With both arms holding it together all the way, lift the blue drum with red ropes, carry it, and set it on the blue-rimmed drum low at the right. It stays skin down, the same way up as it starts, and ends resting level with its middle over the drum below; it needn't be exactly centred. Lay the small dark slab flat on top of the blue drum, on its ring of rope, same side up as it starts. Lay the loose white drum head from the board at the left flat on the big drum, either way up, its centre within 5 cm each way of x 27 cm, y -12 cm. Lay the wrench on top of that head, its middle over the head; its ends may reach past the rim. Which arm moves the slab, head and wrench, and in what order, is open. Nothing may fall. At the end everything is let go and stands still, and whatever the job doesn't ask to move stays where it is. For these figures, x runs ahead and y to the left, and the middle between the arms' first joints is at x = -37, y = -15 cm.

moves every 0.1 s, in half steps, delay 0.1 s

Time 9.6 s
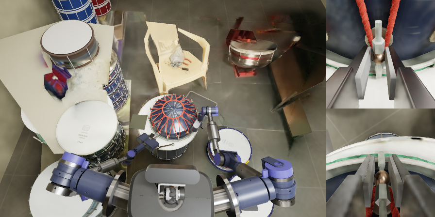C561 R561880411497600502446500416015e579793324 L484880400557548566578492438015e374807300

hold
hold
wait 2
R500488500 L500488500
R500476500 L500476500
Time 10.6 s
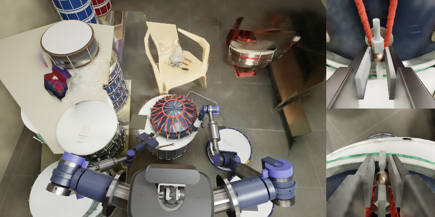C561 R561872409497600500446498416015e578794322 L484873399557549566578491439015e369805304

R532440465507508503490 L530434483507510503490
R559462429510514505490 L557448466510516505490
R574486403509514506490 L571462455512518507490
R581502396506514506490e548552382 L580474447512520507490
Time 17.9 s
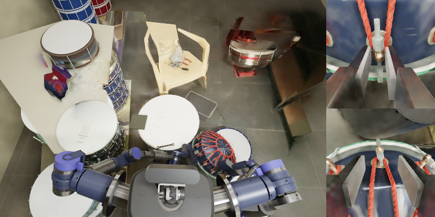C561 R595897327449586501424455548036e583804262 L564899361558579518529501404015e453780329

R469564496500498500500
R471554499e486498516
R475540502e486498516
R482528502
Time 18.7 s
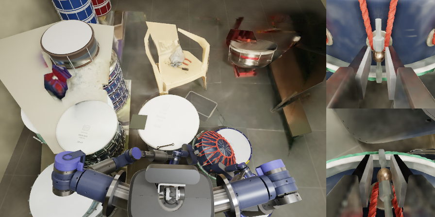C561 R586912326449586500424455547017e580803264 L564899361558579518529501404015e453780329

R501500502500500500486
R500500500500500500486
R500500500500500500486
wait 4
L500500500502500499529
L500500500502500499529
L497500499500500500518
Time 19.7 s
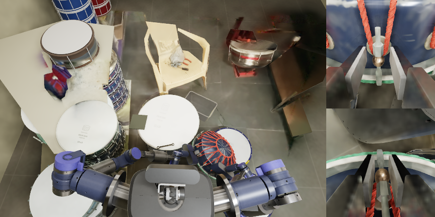C561 R586912326449586499424455546015e580803264 L565898361559578518529500404034e453781329

hold
hold
hold
L497492499494494494500
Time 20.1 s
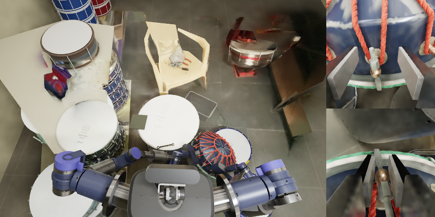C561 R586912326449586499423455545015e580803264 L566897360560578518528500404043e451781329

L496484500487488487500
R513506509501502497490 L476474503481478477500
R524512515 L461464506478470469500
R542522525502502492490 L431462515479464466500
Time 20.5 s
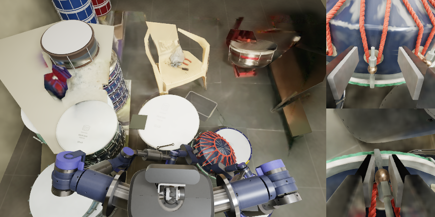C561 R587913326449586500423455545015e581804265 L564893360567572517539485409043e437789329

R556528533502502489490 L414462517476460466500
R563534540503502486490 L390466525477456465500
R568540544504502483490 L380466527480456465500
R563546543504500483490 L371474528482458469500
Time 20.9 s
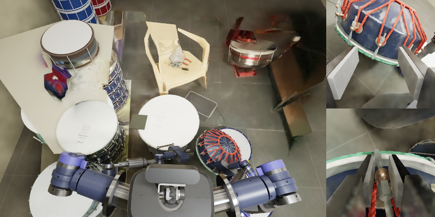C561 R598919333457590502420461546015e586806270 L546884364578556528555458428043e410805311

R559550541506498484490e516506544 L371476528485460472500
R554558539509498480490e511504543 L368482532486460474516
R546562539509498480490 L369484533488462474516
R541566535510496479490 L368490534489464476500
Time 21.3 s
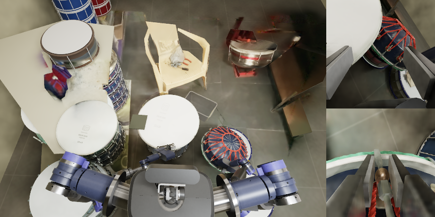C561 R609929341468595506417469546015e590807277 L523879369579544543562440449055e396810286

R541570531512496478490 L371490535488464474500
R530568521512498478490 L370494538488464474500
R522564517512498481490e510500522 L369496540488464477500
R514552510509496485490e509500518 L370498542488464477500
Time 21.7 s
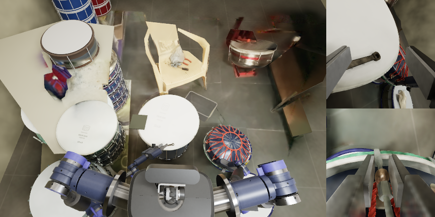C561 R617944346483598513412479543015e594808282 L497876376573533560559425470059e390808269

R508540509509498487490 L370502542488464474500
R508530505508498490490 L371508544490464473500
R507522503506498494490 L374510547490464473500
R507518503506496494490 L375514549487464473500
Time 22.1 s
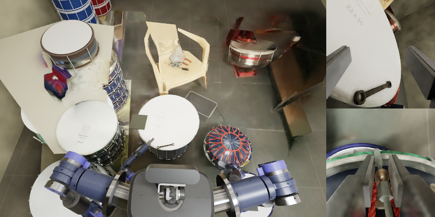C561 R619954348492598519411485542015e597808284 L468875387559524577545411494059e388806262

R505518504504496495490 L376516551487462473500
R504510502 L380524553489462471500
R502500503 L381528555488464470500e496508527
L388530555489464471500e495510534
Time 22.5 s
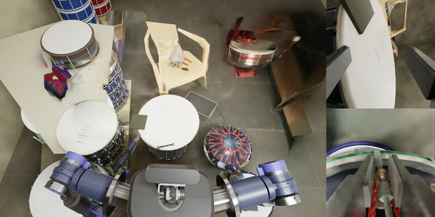C561 R620956348494598521410486541015e599809285 L446879395544522587526404511059e389807261

L394534553488466474500
L423528542492474479500
L444520531494482487500
L470510517497492495500
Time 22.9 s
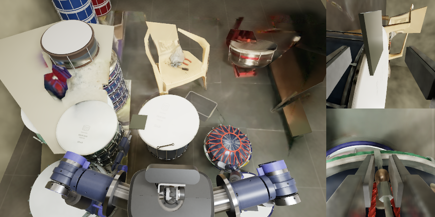C561 R620956348494598521410486542015e599809285 L425886406525523594501403523059e390809268

L489502505
L494500502
L494500502
L494498502
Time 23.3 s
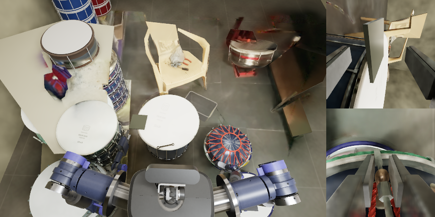C561 R620956348494598521410486541015e599809285 L423887407523523594499403524059e390809270

L494498502
hold
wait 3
R502504499 L499506517
R500506500 L499512536
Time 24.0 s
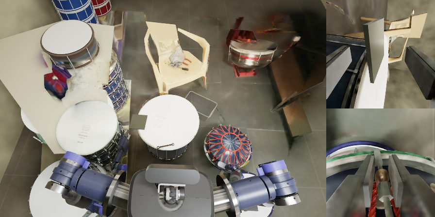C561 R620956348494598521410486541015e599809285 L423888408524524594499403524059e390809271

R500504500500502500522 L501514561
R500500500500502500522 L503516576
R500500500500500500513 L507512571
L510508557
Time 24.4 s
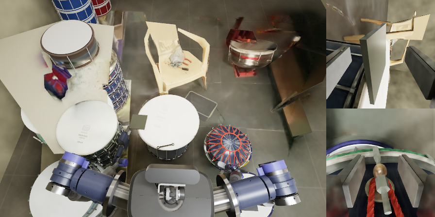C561 R620957349495597522410486542036e599809286 L422892420523524594499403525059e391811284

R500492496 L508508542
R501482494 L507504533
R501466490 L504498517500500500460
R501454487 L502494506500500500460
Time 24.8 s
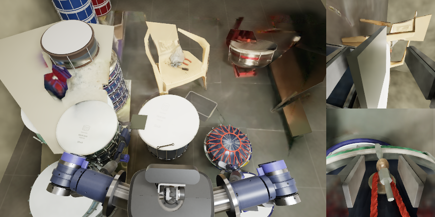C561 R621953349495597522410486542036e597808283 L424893428523524594499403525050e393811293

R498438482 L498496501500500500460
R498426478 L500492500500500500475
R494438480 L499492498500500500490
R496456483 L499490498500500500490
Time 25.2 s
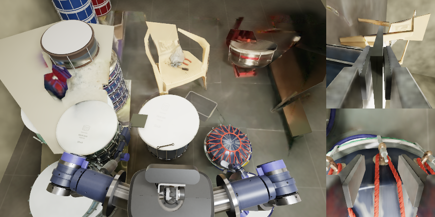C561 R623941347496597523410486542036e587806275 L424891429524523594499403524010e393811293

R495480489 L500488500500500500490
R497496495e505500485 L498488501
Re510502489 L500494500
R502500496
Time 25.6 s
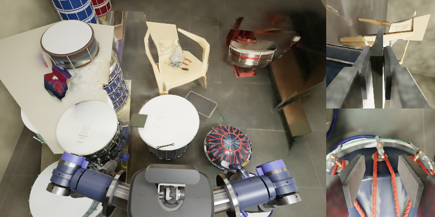C561 R622936345496597523410486541036e584805271 L424890429524524594499403525010e392811291

R500500496
R498502497
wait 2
R494486506508492497500 L502488499
R487472513515484493500 L503478498
R473452522524474489500 L508458495
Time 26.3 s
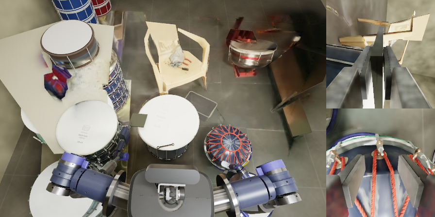C561 R621934346496597526408486537036e585805267 L424888429524524594499403525010e393811289

R462438529531464485500e508484405 L513442494
R453432530532462480500e520482393 L543438489500504500490
R448428531534460476500 L570436484502506499490
R435426532535460473500 L597446481503510498490
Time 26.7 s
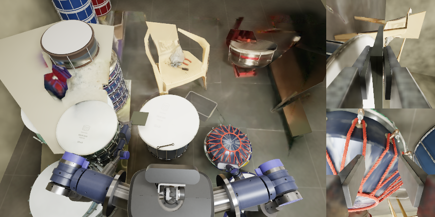C561 R613920353499589546401494509036e585801250 L430876427525523594500403524010e396811280

R429428531533462470500 L611458481503512498490
R423426532531464466500 L619466481503514498490
R418424531531464464500e526484448 L619470481503514498490
R412422530533466462500e517486460 L619474481504514500490
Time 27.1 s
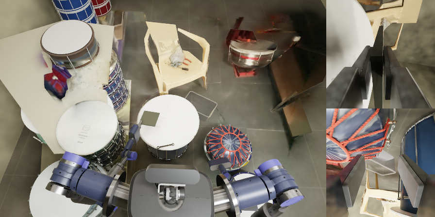C561 R597904361502574567404520482036e588797236 L453868423533521592501402522010e404810276

R411422531532466461500 L621476482504514500490
R406420531530468462500 L621476482503514498490
R403416531529468460500 L621476482503514498490
R402416529529468460500 L621478482504514500490
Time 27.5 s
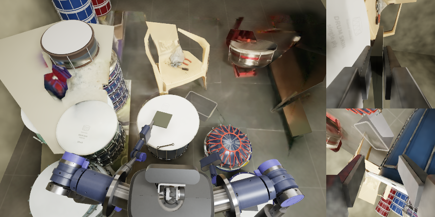C561 R581888368503558582418549469036e589795230 L475862420542518589502402519010e412809277

R401416530531468459500 L622476484504514500490e531496526
R403418531531468459500 L614476485503514498490e525496529
R404418532529470460500 L607478486502512496490
R411422535529468460500 L582484491503510498490
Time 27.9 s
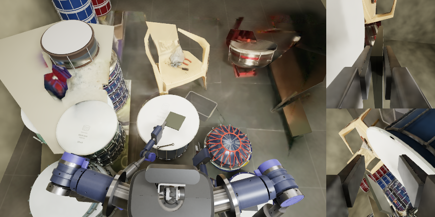C561 R558869375496536593451581467036e587794231 L502858416552515584503401516010e419808282

R414428536529468460500 L560486493503508498490
R432444538529468460500 L527494497
R442454539529470463500e552538548 L507496500
R465474534522478472500
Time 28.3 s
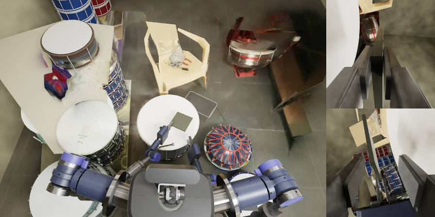C561 R542856381483520596480595476036e589798235 L513856414556513582503401514010e423807285

R482490528514484481500
R492498514508492490500 Le489502505
R498498504 Le489502505
hold
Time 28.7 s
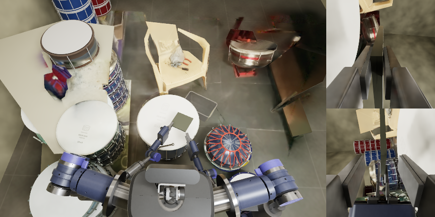C561 R538852387475512596498599487036e596803243 L514856414556514582503401514010e423807285

hold
hold
hold
hold
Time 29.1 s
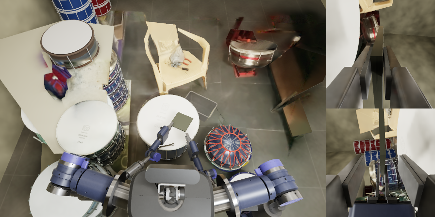C561 R538852387475512596498599487036e596803243 L513856414556514582503401514010e422807285

hold
hold
R498504515499498498500
R494508532500498496500
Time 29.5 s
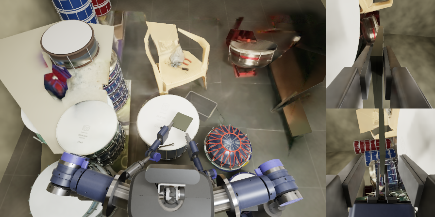C561 R538852387475512596498599487036e596803243 L513856414556514582503401514010e422807286

R493508545
R488508548
R490504540
R492500529
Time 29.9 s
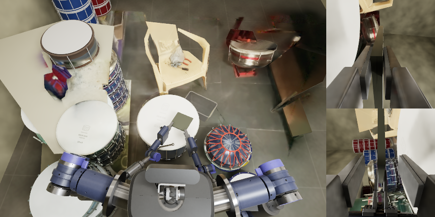C561 R535854396474512596500599487036e595805250 L513856414556514582503401514010e422807286

R497500514500500500464
R498500504500500500464
R500502500500500500482
R500500500500500500491
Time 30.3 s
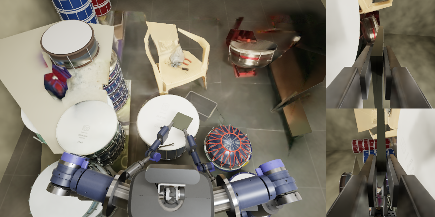C561 R535855398474513596500599487011e594806253 L513856414556513582504401514010e422807286

R500498500500500500491
R500500500500500500491
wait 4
L500500500500498500535
L500500500500498500535
L502500499502500503522
hold
